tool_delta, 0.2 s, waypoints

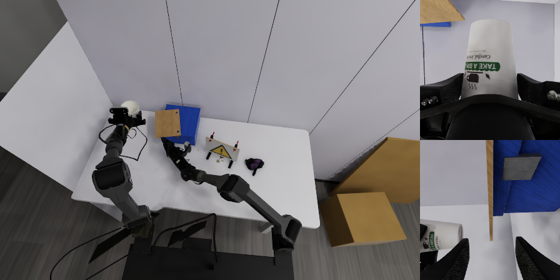R -212 986 587, -61 2 79, 2 100 -2, 48. L -356 836 659, 2 36 93, -100 -1 2, 76. Camera 1090, 2 85 52, 100 -2 0

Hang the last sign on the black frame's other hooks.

R497500499503500500501 L498499503501499499497
